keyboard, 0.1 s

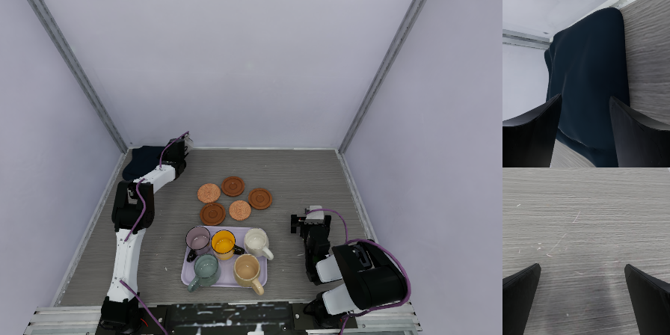R 251 807 399, 11 23 97, 99 -14 -8, 89. L -387 798 700, -48 42 77, 63 78 -3, 52. Camera 864, 2 78 63, 100 -3 0

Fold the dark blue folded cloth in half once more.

L> f3 x1
